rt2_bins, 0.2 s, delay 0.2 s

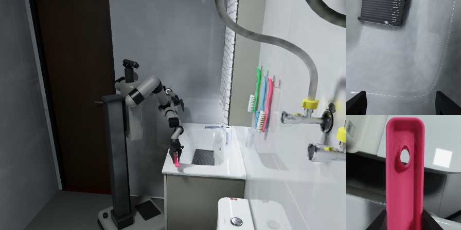R 88 -475 62, -26 -51 -82, -89 45 0, 26. L 465 22 161, 5 -55 -83, -76 52 -38, 54. Base. Camera -676 -1582 851, 52 78 -34, 83 -56 0

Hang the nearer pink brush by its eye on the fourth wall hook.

0 149 116 155 122 127 144 255 128 128 128 128 128 128 99 128 128 128
